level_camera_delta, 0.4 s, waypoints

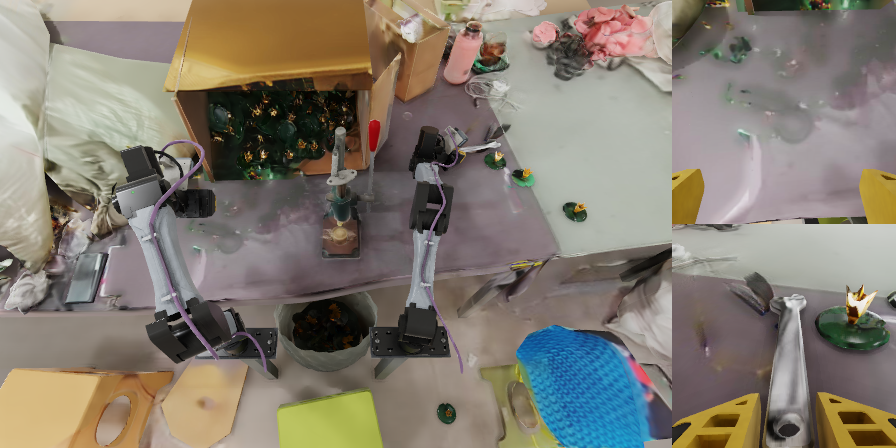R 443 958 836, 88 25 41, 42 1 -91, 24. L -336 717 458, -1 85 52, 100 0 2, 75. Camera 1002, 1 87 49, 100 -1 0

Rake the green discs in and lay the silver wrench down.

R497513501496498501476 L500500500500500500500
